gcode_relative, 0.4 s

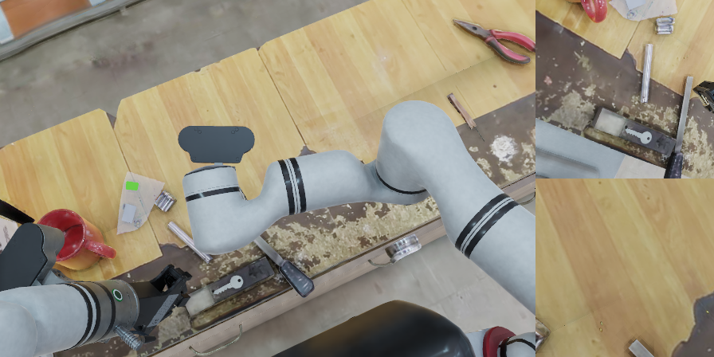R 348 1 59, 20 -10 -97, -42 -91 1, 28. L 233 121 219, 0 -35 -94, 44 -84 32, 0. Camera 135 44 911, 27 -13 -95, -43 -90 0

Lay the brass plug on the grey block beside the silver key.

T1 G91 G1 X-45.8 Y0.4 Z2.3 A2.5 B5.3 C0.0 S0.0
